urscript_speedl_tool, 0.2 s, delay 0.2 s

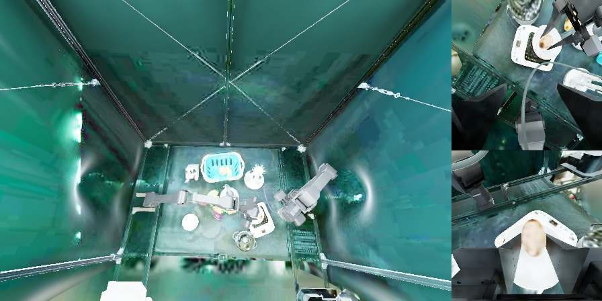R 218 1164 133, 75 62 -23, -35 8 -93, 35. L 343 1045 147, -17 98 -7, -58 -4 81, 86. Camera 1262, 2 90 44, 100 -2 0

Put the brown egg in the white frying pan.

speedl(in_tool([-0.032, 0.005, 0.035, -0.01, -0.04, -0.01]), a=5) # right
rq_move(167) # right
speedl(in_tool([0.000, 0.000, 0.000, 0.00, 0.00, 0.00]), a=5) # left
rq_move(0) # left
